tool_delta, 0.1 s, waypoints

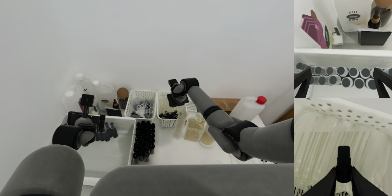R 156 619 540, -8 92 39, 97 -2 24, 21. L -241 521 368, -16 66 74, 98 21 2, 89. Base. Camera 696, 1 73 69, 100 -1 0

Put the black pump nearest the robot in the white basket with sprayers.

R499500500500501500497 L500500500500500499500 B500500501
